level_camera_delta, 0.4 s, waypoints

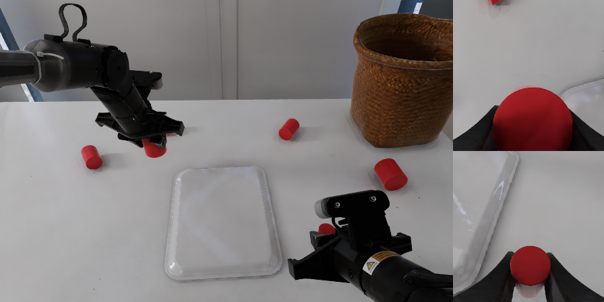R 140 406 276, -19 60 78, 97 1 23, 23. L -158 384 492, 11 92 39, 97 -1 -24, 44. Camera 472, -2 64 77, 100 2 0

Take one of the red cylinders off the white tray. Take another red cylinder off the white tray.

R504534500502504501477 L465535535500487501457
